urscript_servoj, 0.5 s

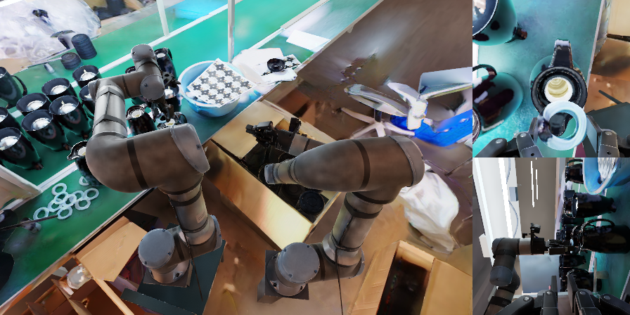R joints -78 -106 -135 55 147 84, 436 -40 321, 36 93 -5, -1 -5 -100, 16. L joints -64 -98 -96 -76 90 52, 542 339 230, 0 0 -100, -45 -89 0, 60. Camera -191 -29 1045, 56 3 -83, 9 -100 2
servoj([-1.3631, -1.8563, -2.3511, 0.9659, 2.5701, 1.4730]) # right
rq_move(208) # right
servoj([-1.1217, -1.7100, -1.6772, -1.3320, 1.5756, 0.9159]) # left
rq_move(80) # left

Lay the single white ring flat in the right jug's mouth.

servoj([-1.1609, -1.7837, -1.6770, -1.2586, 1.5749, 0.8768]) # left
rq_move(109) # left
